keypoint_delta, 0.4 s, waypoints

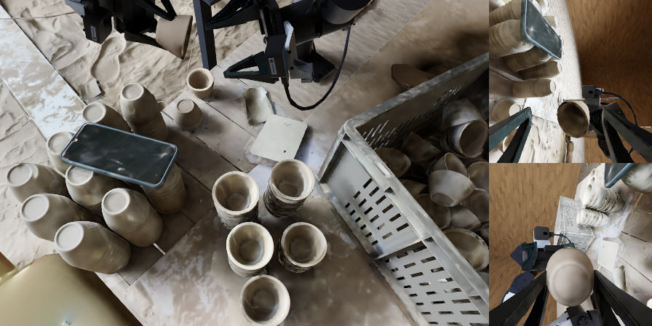R -127 348 421, 74 18 -65, -29 95 -8, 54. L -29 338 363, -95 22 -24, -26 -95 17, 83. Camera 574, 0 89 45, 100 0 0

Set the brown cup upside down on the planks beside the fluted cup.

R520508474510582525469550518 L519471458492577554544552513
